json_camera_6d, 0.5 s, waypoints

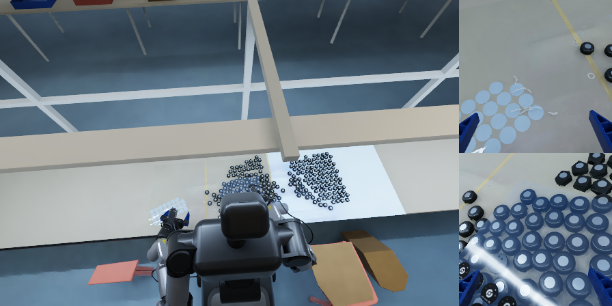R 86 283 1399, -64 -13 76, 72 -43 54, 102. L -303 360 1289, 16 -42 89, 98 16 -10, 102. Camera 1420, -1 -49 -87
{"right": {"position": [0.086, 0.283, 1.399], "rotation": [-0.262, -0.892, -0.368, 0.725, -0.434, 0.535], "gripper": 0.102}, "left": {"position": [-0.303, 0.360, 1.289], "rotation": [0.104, -0.894, -0.436, 0.981, 0.164, -0.103], "gripper": 0.102}}

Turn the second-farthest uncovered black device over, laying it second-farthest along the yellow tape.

{"right": {"position": [-0.089, 0.273, 1.414], "rotation": [-0.736, -0.579, -0.350, 0.378, -0.781, 0.497], "gripper": 0.102}, "left": {"position": [-0.303, 0.360, 1.289], "rotation": [0.104, -0.894, -0.436, 0.981, 0.164, -0.103], "gripper": 0.102}}
